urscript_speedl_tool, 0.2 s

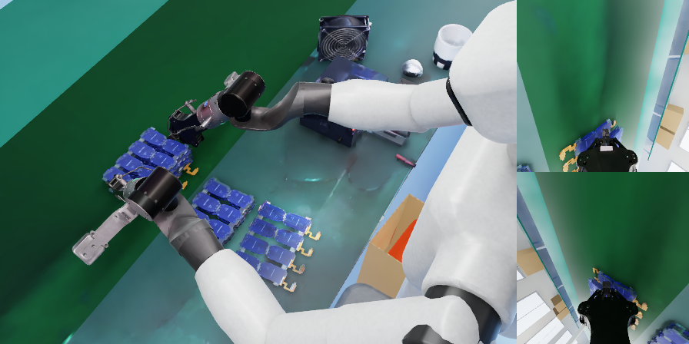R -195 999 804, -63 75 20, 63 65 -42, 0. L -293 1000 648, -46 76 47, -67 -64 38, 0. Camera 1040, 0 82 58, 100 1 0

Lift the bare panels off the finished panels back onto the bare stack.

speedl(in_tool([0.008, 0.037, 0.034, 0.01, -0.02, 0.00]), a=5) # right
rq_move(255) # right
speedl(in_tool([0.007, -0.033, 0.031, -0.03, -0.02, 0.00]), a=5) # left
rq_move(255) # left
